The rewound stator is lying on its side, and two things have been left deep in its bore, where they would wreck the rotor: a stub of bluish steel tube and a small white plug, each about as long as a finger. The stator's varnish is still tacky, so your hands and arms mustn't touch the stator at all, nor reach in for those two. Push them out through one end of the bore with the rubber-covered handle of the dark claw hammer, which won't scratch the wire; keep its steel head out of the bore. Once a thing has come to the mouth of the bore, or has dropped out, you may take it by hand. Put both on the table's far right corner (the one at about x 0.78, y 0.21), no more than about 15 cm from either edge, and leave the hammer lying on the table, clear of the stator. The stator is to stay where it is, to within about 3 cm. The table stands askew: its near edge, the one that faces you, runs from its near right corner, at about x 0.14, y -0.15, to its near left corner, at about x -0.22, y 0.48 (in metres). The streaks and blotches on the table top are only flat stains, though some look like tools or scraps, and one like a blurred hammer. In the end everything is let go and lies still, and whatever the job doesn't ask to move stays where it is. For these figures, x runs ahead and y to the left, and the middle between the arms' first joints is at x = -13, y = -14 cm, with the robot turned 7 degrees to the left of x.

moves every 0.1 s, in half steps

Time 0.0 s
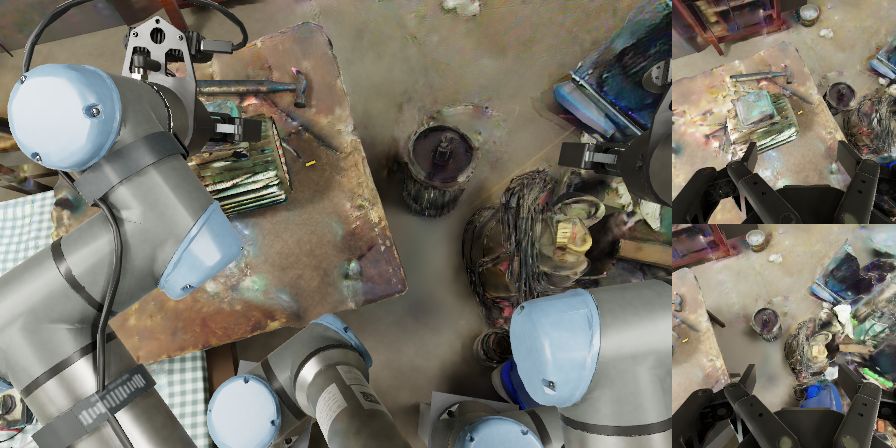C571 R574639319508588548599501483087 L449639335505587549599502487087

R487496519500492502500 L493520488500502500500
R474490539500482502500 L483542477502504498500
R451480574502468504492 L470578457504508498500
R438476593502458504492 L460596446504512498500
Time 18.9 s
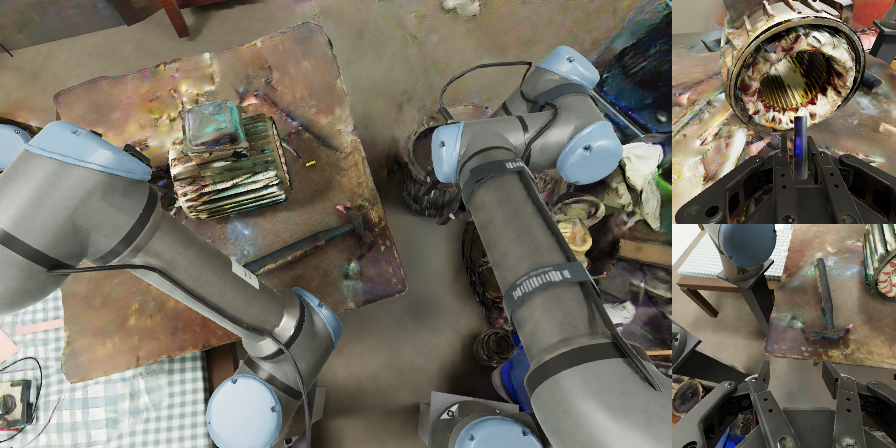C571 R526702326446576464458513590060 L390728354582557500500500400023

hold
L487500519500500510490
L474500541499500518490
L454500580500500534490
L441500601500502542490
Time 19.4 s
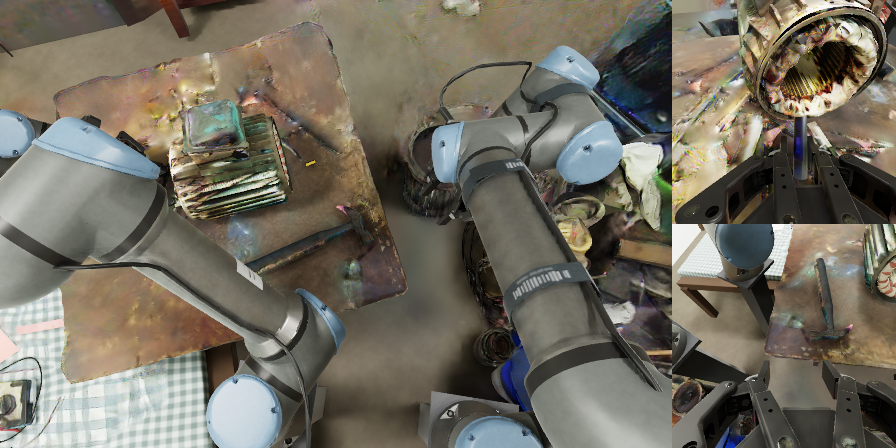C571 R526702326446576464458513590060 L384728363573568500500500400023

L464504627498502548490
L492506634498502546490
L550508628498500534490
L583508616501500524490
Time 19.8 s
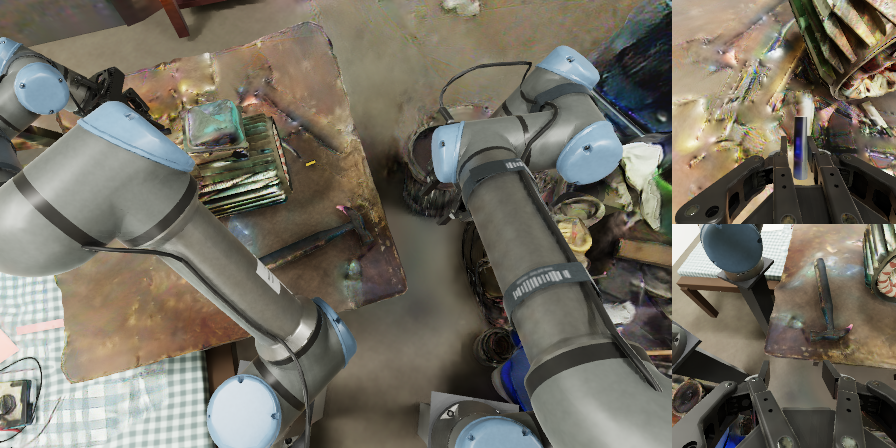C571 R526702326446576464458513590060 L385728387552585499499499400023

L611510605499500516490
L614512603499500516490
L614512601499500516490
L612510601501500516490
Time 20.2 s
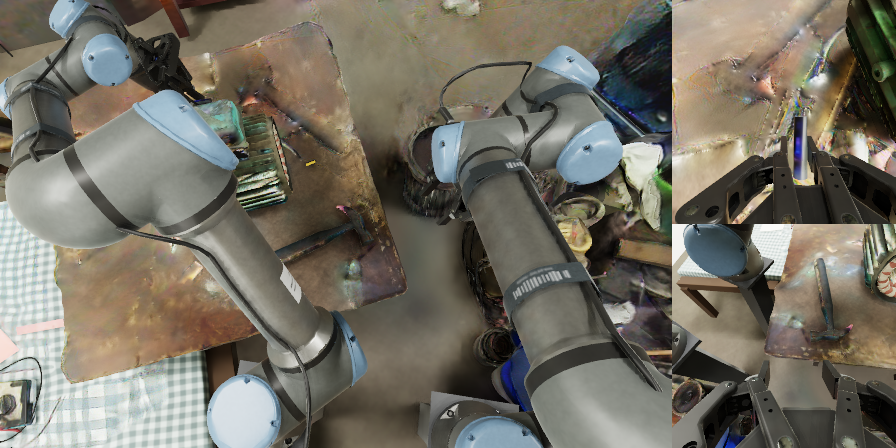C571 R526702326446576464458513590060 L403729404544590499499499400023

L612510601501500516490
L612510603499500516490
L612512603499500516490
L612512603499500516490
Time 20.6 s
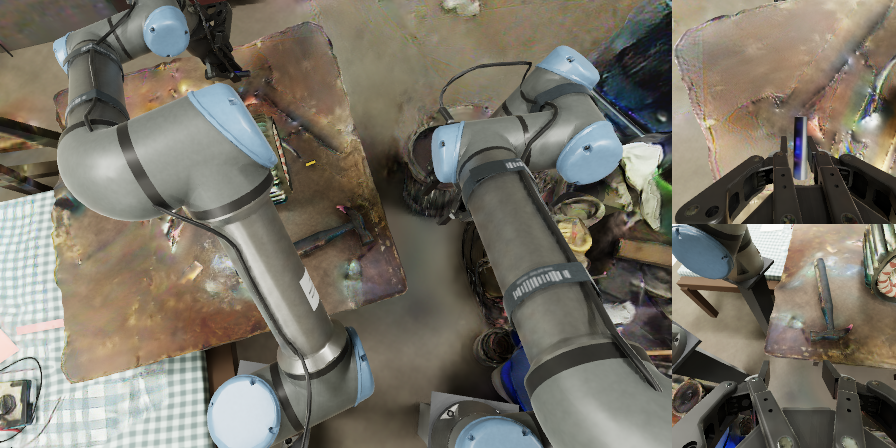C571 R526702326446576464458513590060 L424730423534594499499499400023

L612512601501500516490
L614512601501500516490
L612512601501500516490
L610512599499500516490
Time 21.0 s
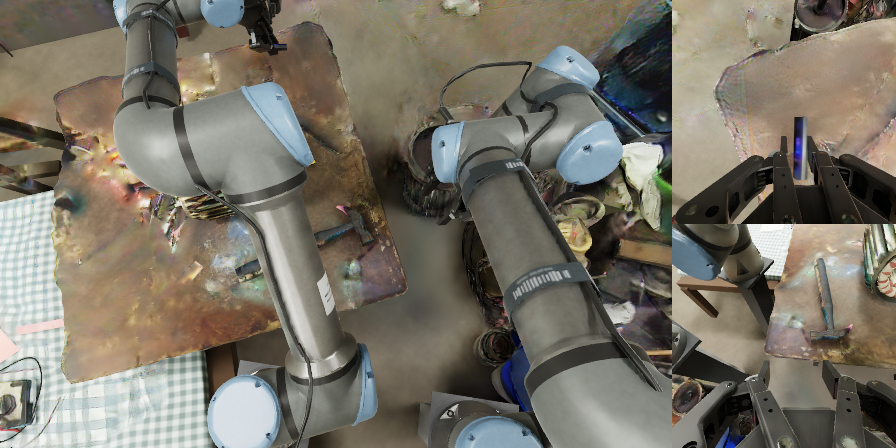C571 R526702326446576464458513590060 L447732444523597500500500400023

L592516582499500512490
L577522568500500510490
L544540536
L523554517
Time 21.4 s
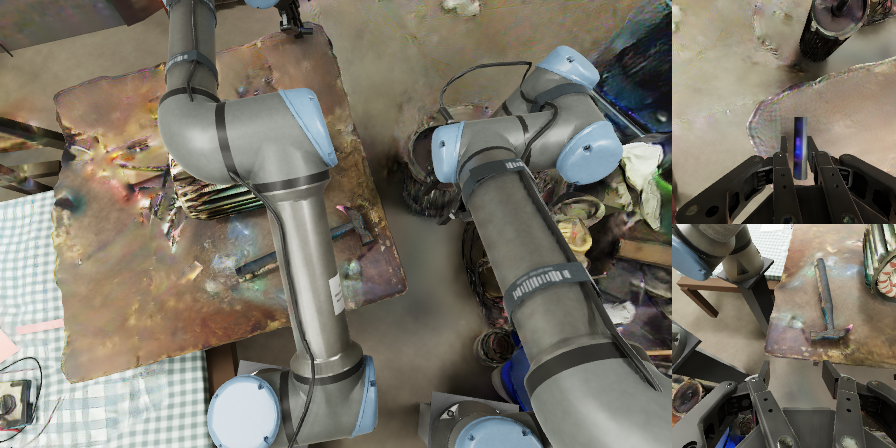C571 R526702326446576464458513590060 L459736455517598501500501400023

L504552500
L502540500
L504522498
L504512498
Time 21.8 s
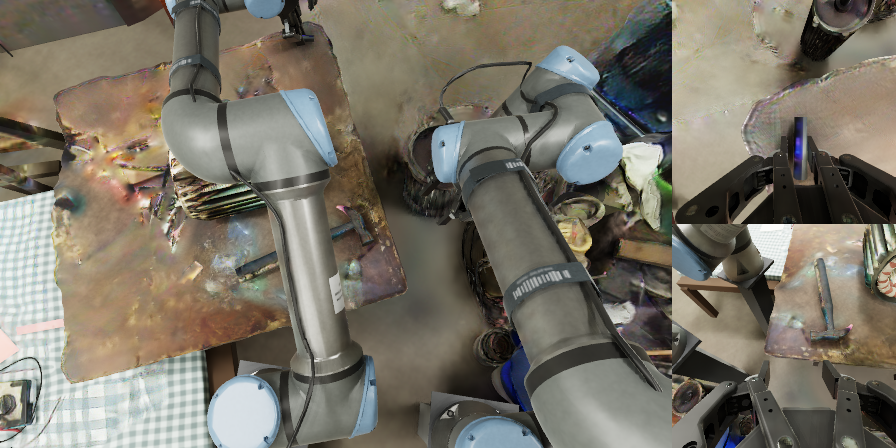C571 R526702326446576464458513590060 L459741456517598501500501400023

L502506498
L502506498
L502506498
L502504500
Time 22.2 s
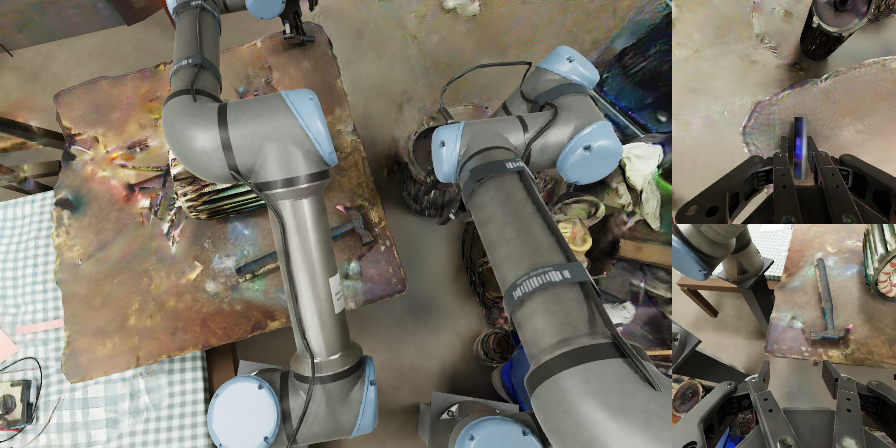C571 R526702326446576464458513590060 L459741455517598500500500400023

hold
hold
hold
hold
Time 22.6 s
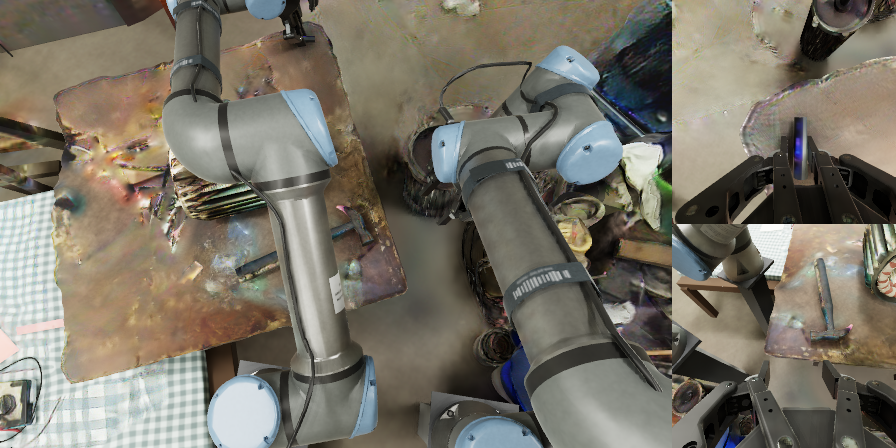C571 R526702326446576464458513590060 L459742455517598500500500400022

L500500498500500500519
L500498500500500500519
L500496500500500500519
L500494500500500500512
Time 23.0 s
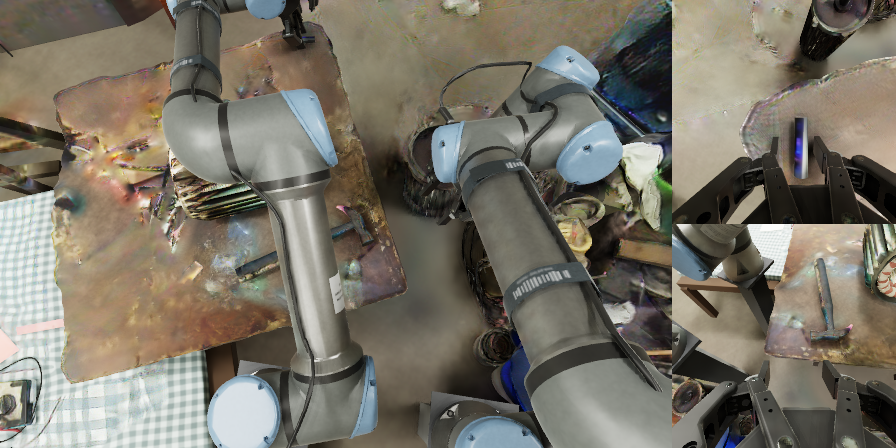C571 R526702326446576464458513590060 L459742455517598500500500400041

L500476500
L500456500
L484434495
L470428489502498498500
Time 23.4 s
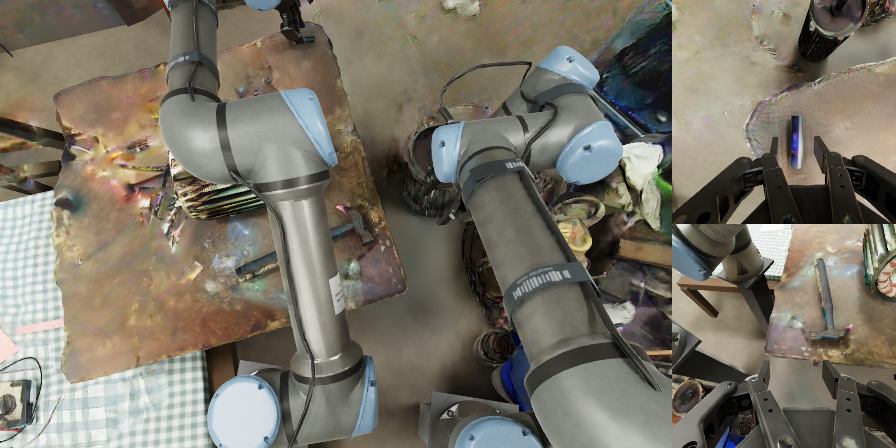C571 R526702326446576464458513590060 L458734454518598500500500400042

L431446471502496494500
L404470456500494490500
L378482445503494488500
L374482444503494488500
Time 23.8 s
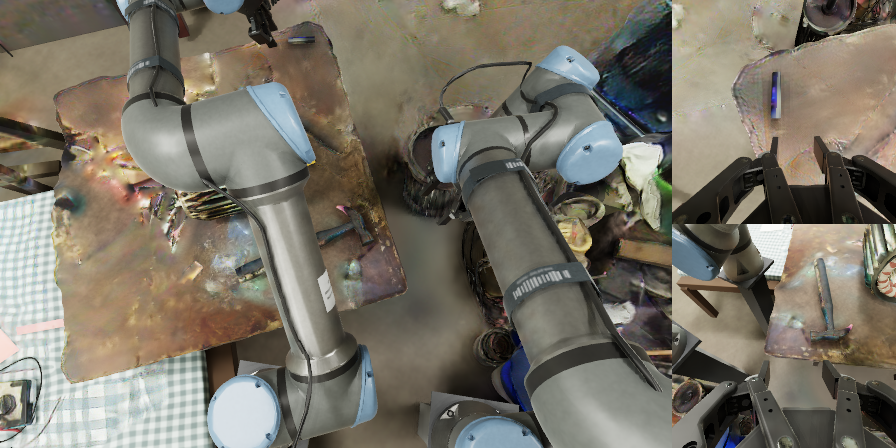C571 R526702326446576464458513590060 L441729446524597501503500400042

L368482442503494488500
L368482442502494490500
L371482438502492490500
L371482438503492488500
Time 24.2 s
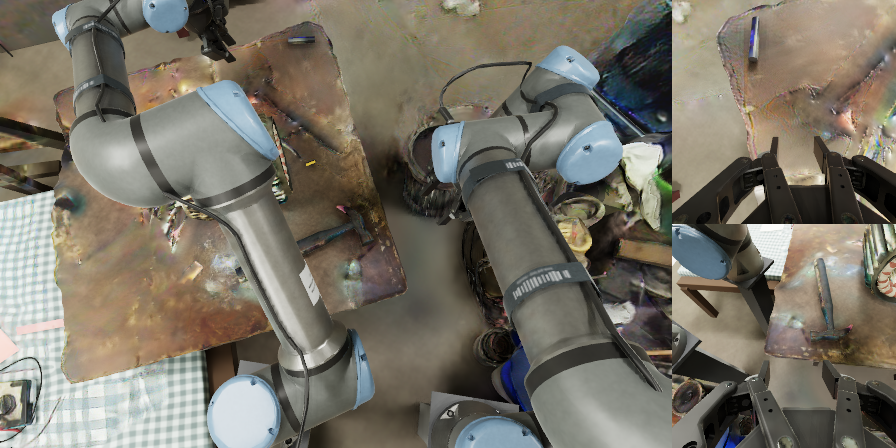C571 R526702326446576464458513590060 L420727437530596503507501400042

L375484434503492488500
L377486428503492486500
L396488409503490486500
L409490394505488484500
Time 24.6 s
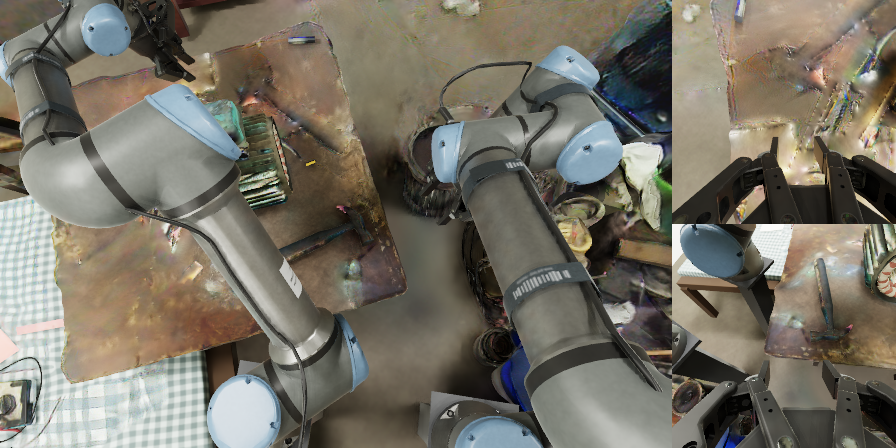C571 R526702326446576464458513590060 L396725420539592506513501401042

L438492375505488484500
L454494368505488484500
L474496363505486484500
L480496361505486484500
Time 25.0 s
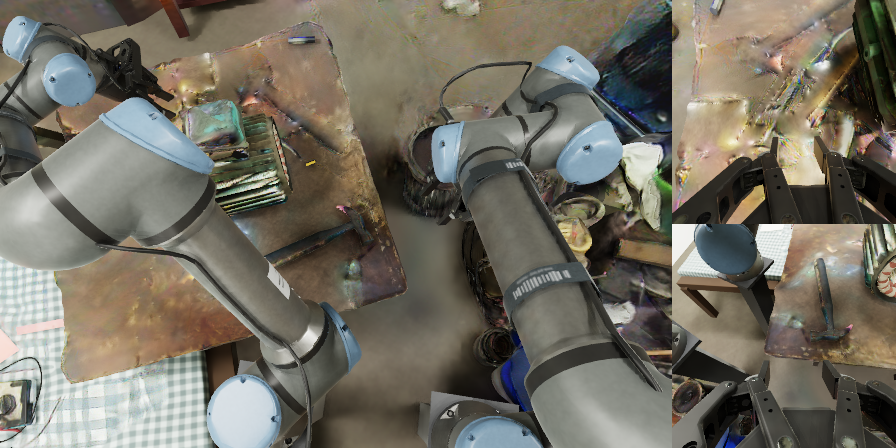C571 R526702326446576464458513590060 L389725396548587512521501402042

L484498361505486484500
L482498359505486484500
L484500359505486484500
L484498359505486484500
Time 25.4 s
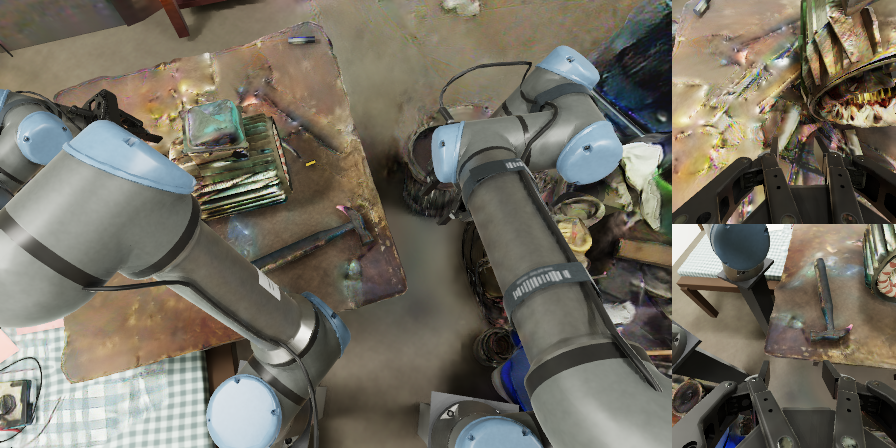C571 R526702326446576464458513590060 L386725373555582518529501404042

L486500367505488484500
L486500373505488484500
L488500399503490488500
L491498422502492492500
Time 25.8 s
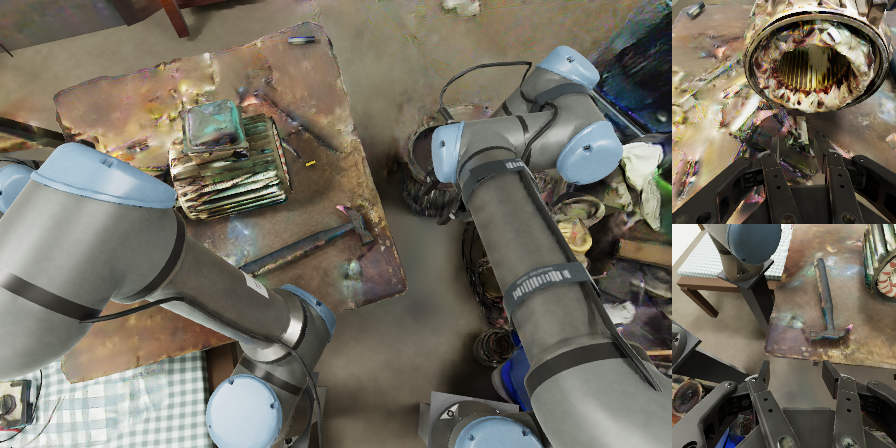C571 R526702326446576464458513590060 L384725348561575524537500407042

L496498460
L497498482
hold
hold
L512518505
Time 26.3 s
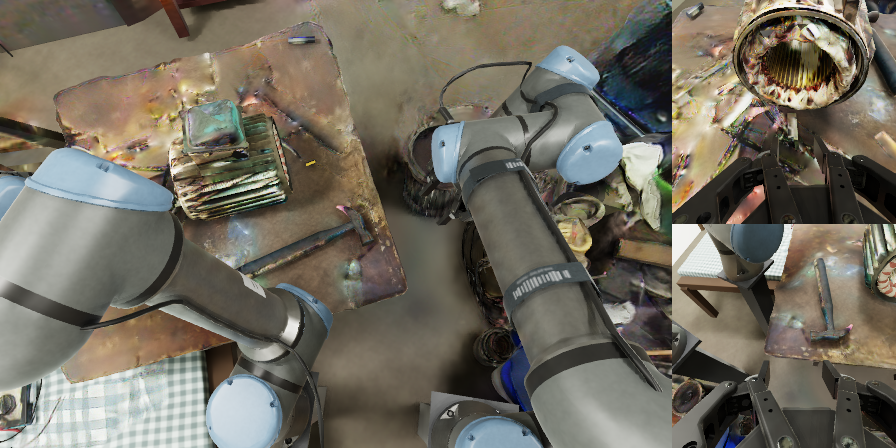C571 R526702326446576464458513590060 L384725345562574525538500408042

L524536509
L537556516
L541562518
L537558516
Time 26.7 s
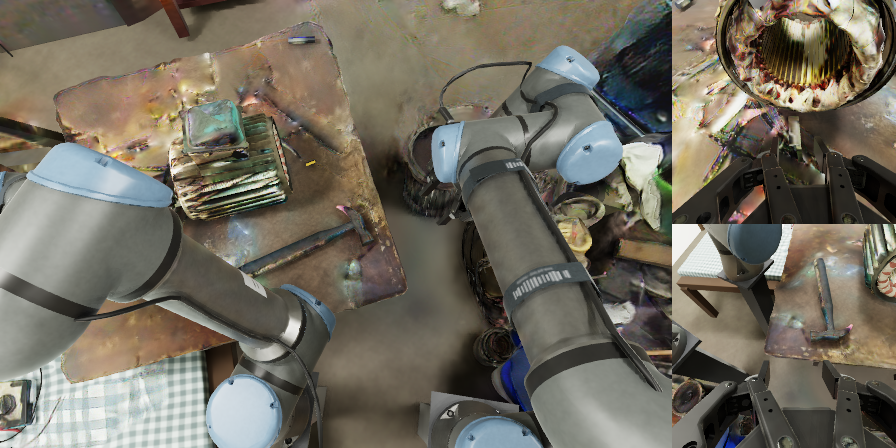C571 R526702326446576464458513590060 L390735348562575525538500407042

L530548511
L518532507
L514522505
L506510502500500500460
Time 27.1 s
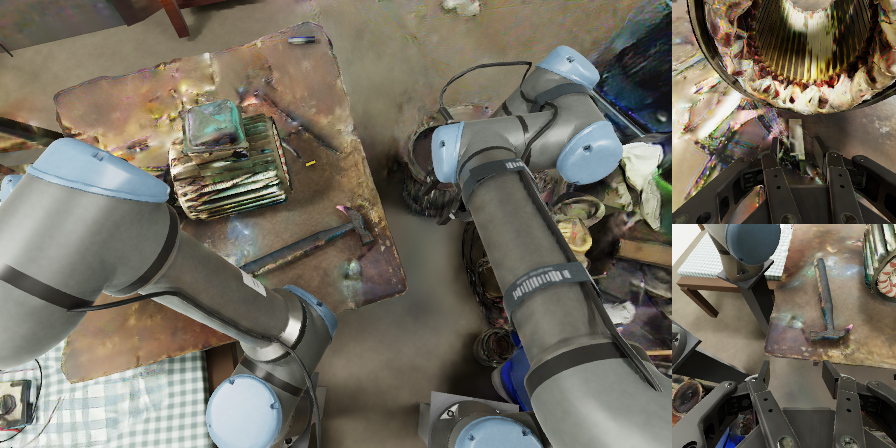C571 R526702326446576464458513590060 L393741349562575525538500407041

L504504502500500500460
L502500500500500500460
L500500500500500500475
L500500500500500500484
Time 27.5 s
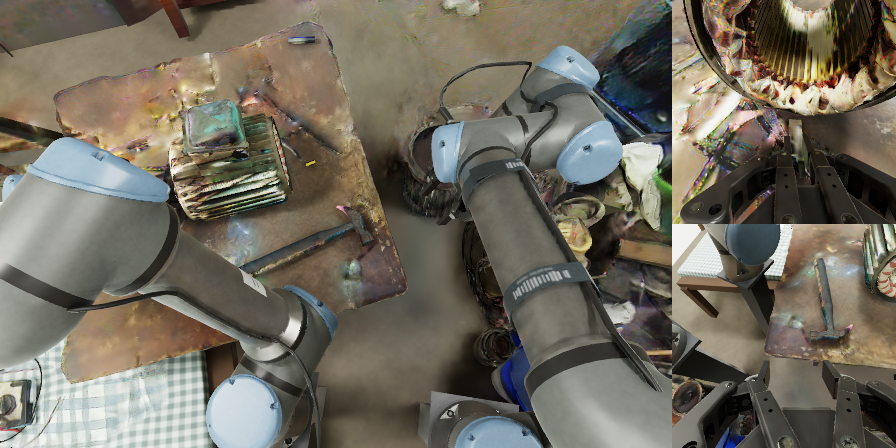C571 R526702326446576464458513590060 L394741349562575525538500407015

L500500500500500500484
L500500500500500500484
hold
L486486497
L472472495
L462454502
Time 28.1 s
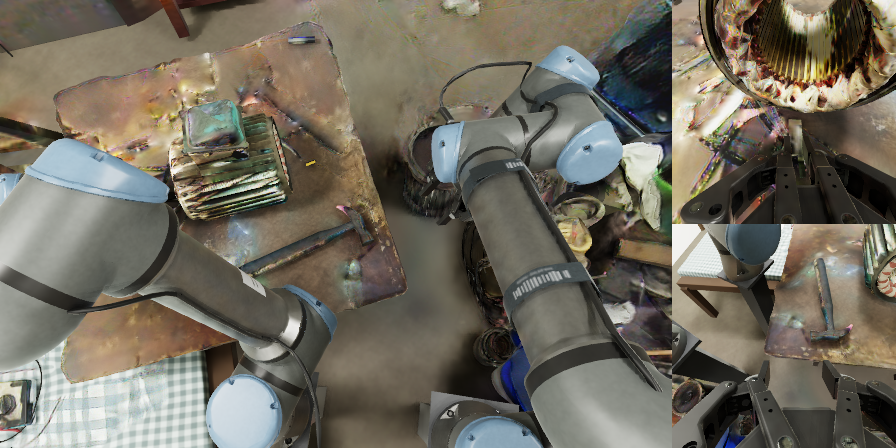C571 R526702326446576464458513590060 L392739349562574525538500407015

L463446512500504500490
L452462550500510500490
L440484581500518500490
L445502616498522500490
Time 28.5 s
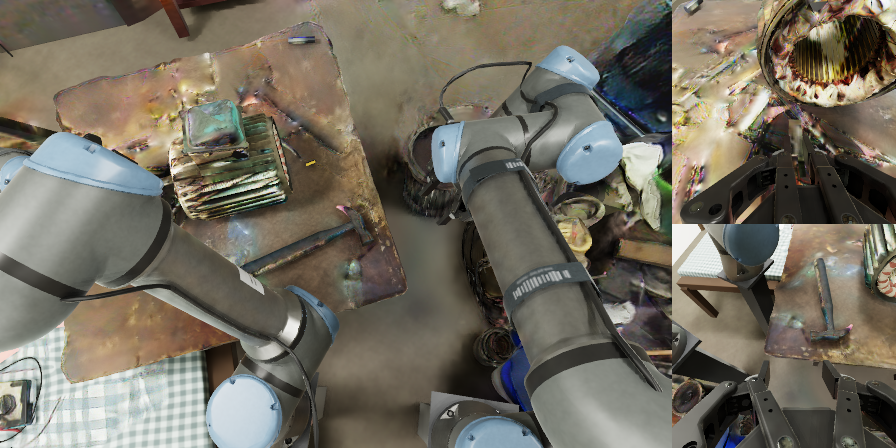C571 R526702326446576464458513590060 L381732359564574521531500405015

L458502626498524502490
L514502627498520502490
L561502617500516500490
L603500605500512498490
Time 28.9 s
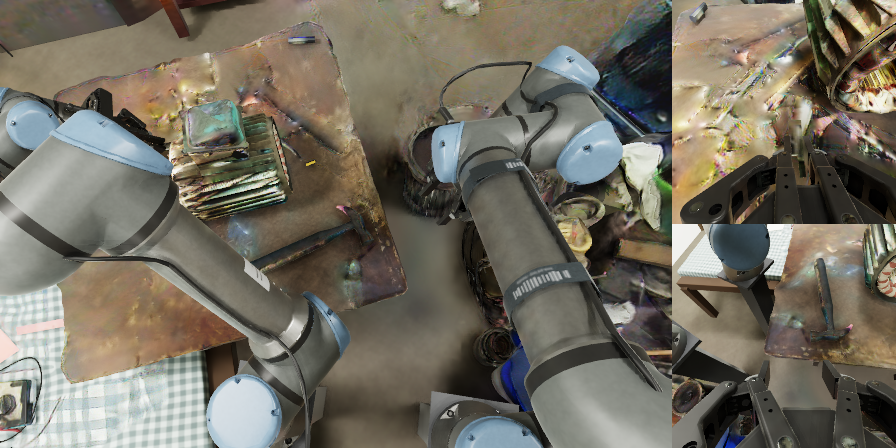C571 R526702326446576464458513590060 L383732379565575513520499402015

L612498599500510500490
L620498593500508500490
L620500595500508500490
L620500595500510498490
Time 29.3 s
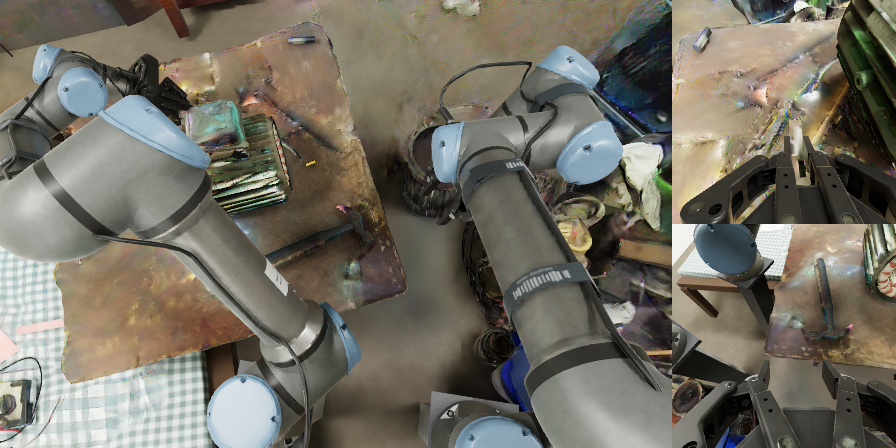C571 R526702326446576464458513590060 L404732397566575509514499401015

L620500595500510500490
L620500593502510500490
L620500593502508500490
L620500593500508500490
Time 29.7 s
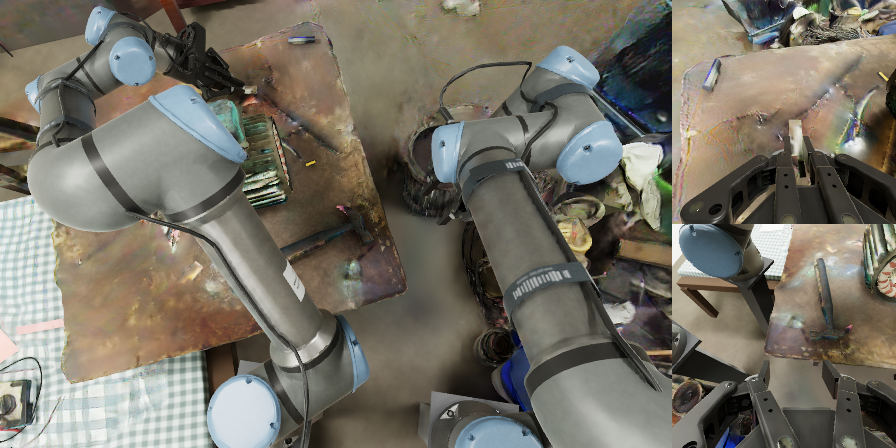C571 R526702326446576464458512590060 L429731416567575505507500400015

L620500593500508500490
L620500593500510500490
L620500591500510498490
L601504577500508500490
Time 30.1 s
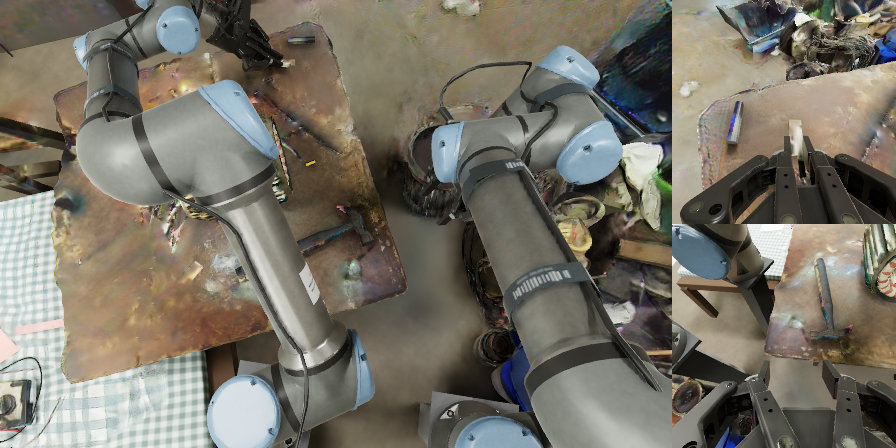C571 R526702326446576464458512590060 L451731434567574501501500400015

L581510562500506500490
L545532534
L523548517
L504548502
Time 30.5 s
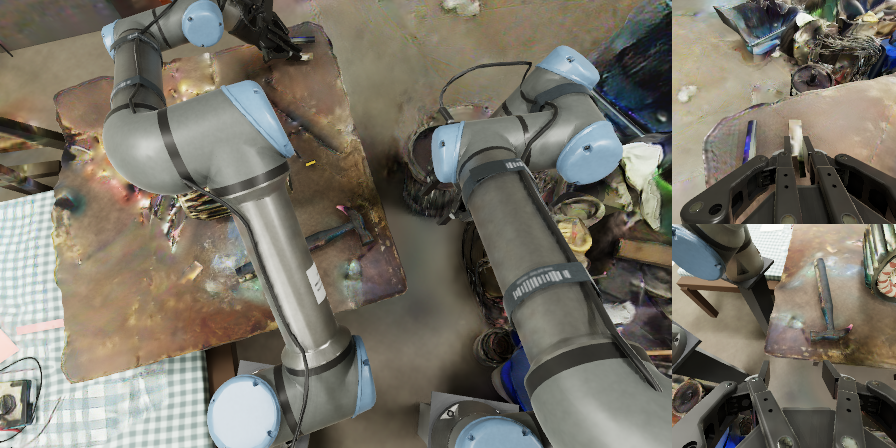C571 R526702326446576464458512590060 L459736440567575500499500400015

L502534500
L502516498
L502508498
hold
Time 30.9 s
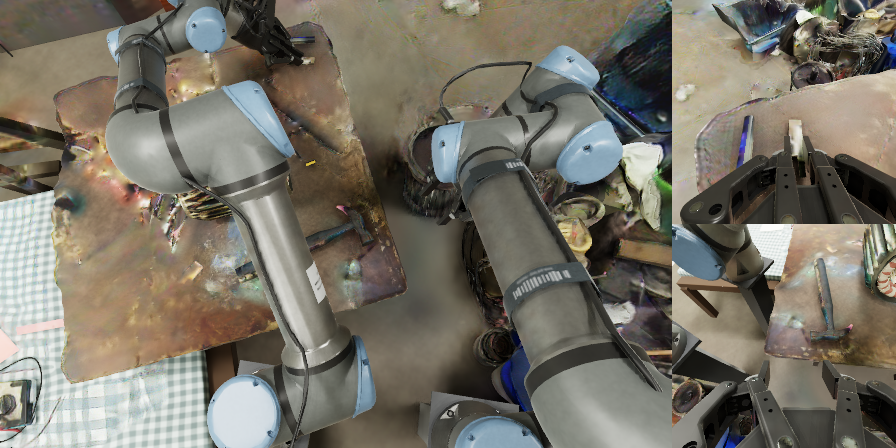C571 R526702326446576464458512590060 L459740440567575500499500400015

hold
hold
L500500500500500500520
L500498500500500500520
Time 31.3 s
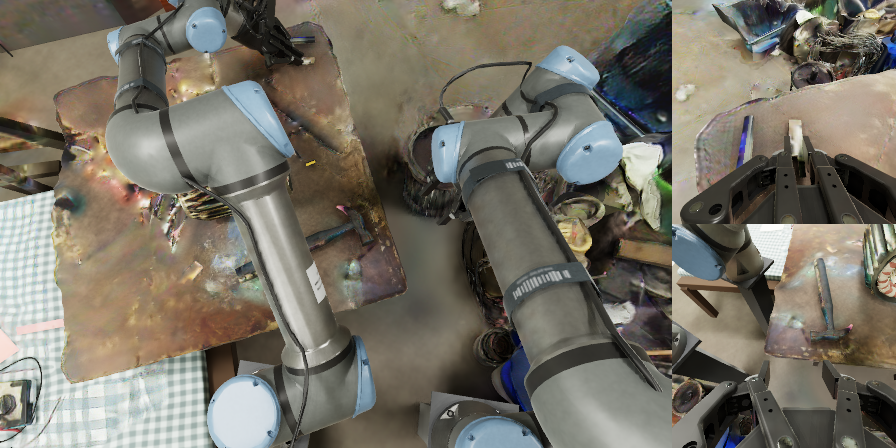C571 R526702326446576464458512590060 L459740440567575500499500400020

L500498500500500500520
L500496500500500500512
L500478500
L500458500
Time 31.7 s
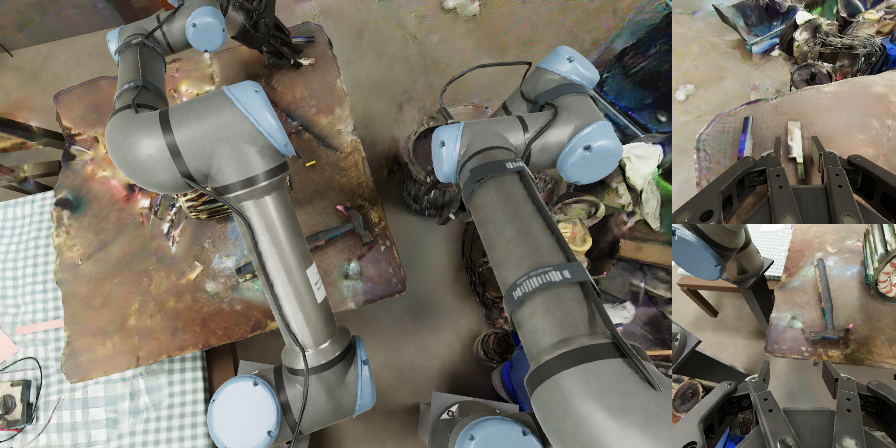C571 R526702326446576464458512590060 L459738439567574499499500400035

L500422502500500500505
L500400502500500500505
L500386502502500500518
L500384502502500500513
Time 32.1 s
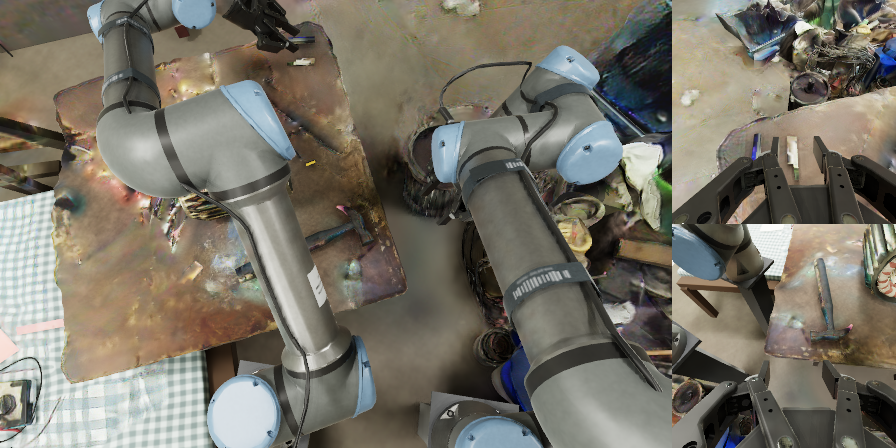C571 R526702326446576464458512590060 L459724440567574499499499400040

L500406502502500500519
L498428502500500500507
L498464500500500500506
L498482502
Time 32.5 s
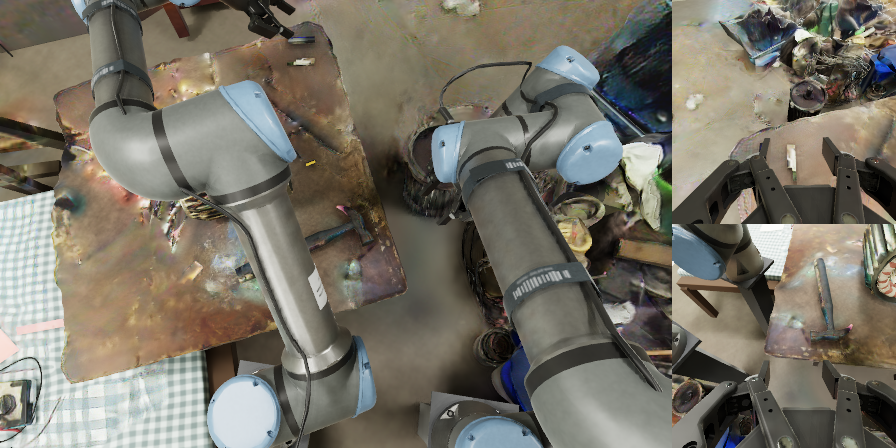C571 R526702326446576464458512590060 L459710440567574499499499400060

L498496500
hold
hold
L498496500
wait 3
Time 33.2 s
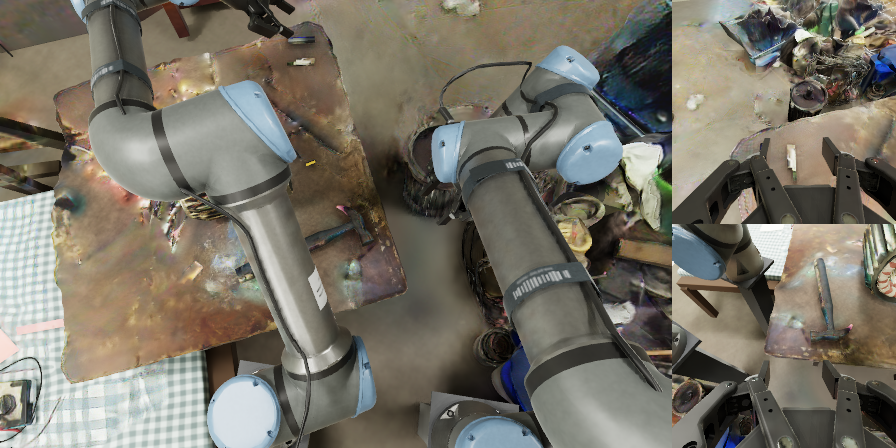C571 R526702326446576464458512590060 L459710440567574499499500400059

hold
hold
hold
hold
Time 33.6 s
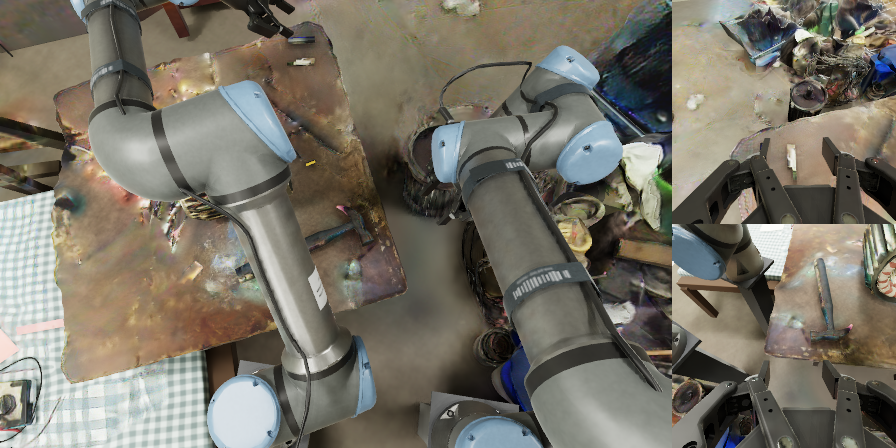C571 R526702326446576464458512590060 L459710440567574499499500400059

hold
hold
hold
hold
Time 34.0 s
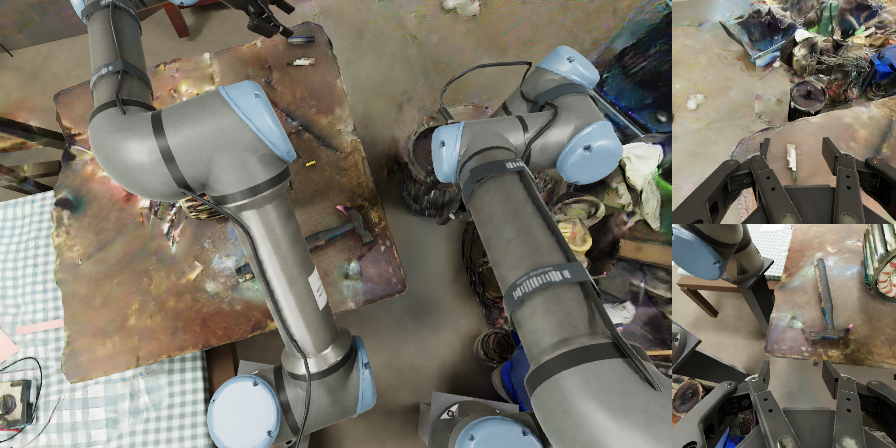C571 R526702326446576464458512590060 L459710440567574499499500400059

hold
hold
hold
hold
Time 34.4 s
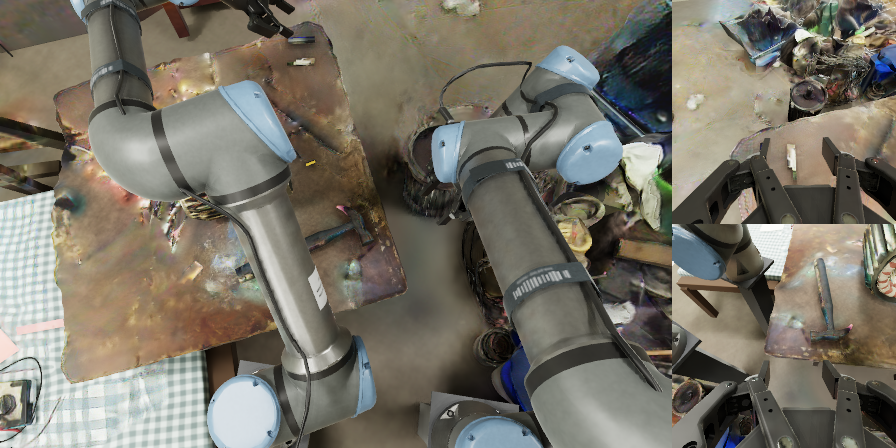C571 R526702326446576464458512590060 L459710440567574499499500400059

done
